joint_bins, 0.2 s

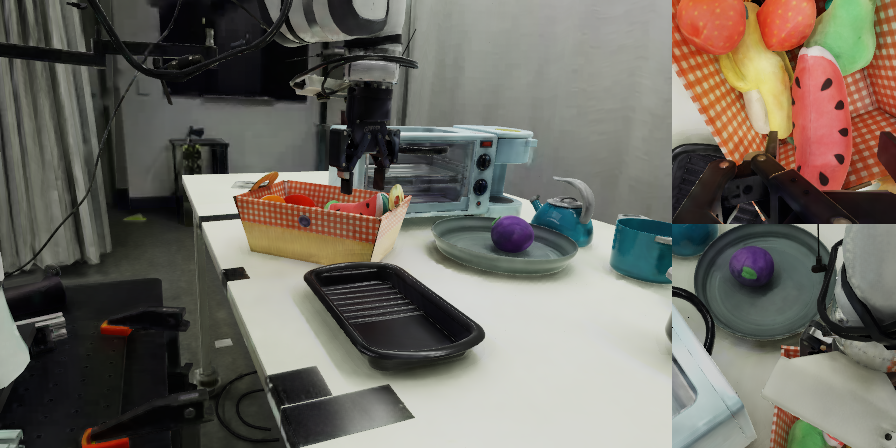R joints -4 13 24 -126 -7 137 94, 517 179 121, -2 0 -100, 94 34 -2, 74. Camera 190 -469 271, 38 88 -28, 92 -39 4

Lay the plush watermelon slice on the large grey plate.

129 133 127 127 124 133 131 218
